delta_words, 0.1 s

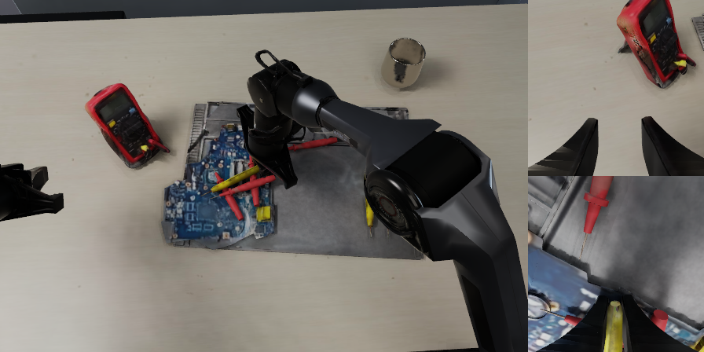R 1 695 384, -3 100 -1, 49 0 -87, 9. L -327 549 290, 11 68 73, 99 0 -15, 29. Camera 715, 0 89 46, 100 0 0

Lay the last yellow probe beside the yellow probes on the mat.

R up 26 tipaway 2 tipleft 2 close 8 L right 0 tipaway 0 open 1
